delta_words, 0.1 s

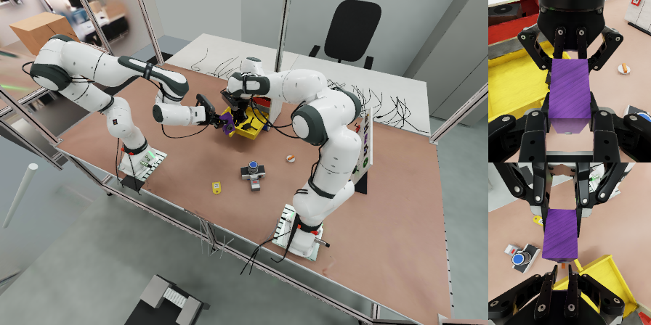R -44 799 857, -25 96 -11, -55 -5 83, 28. L -105 737 814, 69 54 48, 56 3 -83, 37. Camera 1069, 0 81 59, 100 0 0

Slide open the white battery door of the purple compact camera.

R left 1 down 1 away 1 tipaway 0 open 1 L close 37
